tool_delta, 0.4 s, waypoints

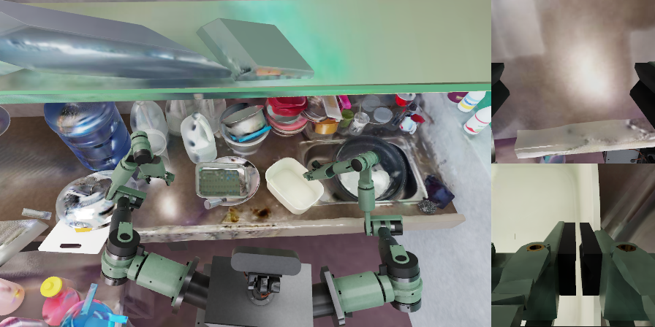R 319 1215 688, -36 86 35, 77 7 63, 3. L -354 1166 609, -2 100 -1, 100 2 -8, 75. Camera 1449, 2 85 52, 100 -2 0

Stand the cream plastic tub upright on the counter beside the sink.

R509508487500500500497 L498500502
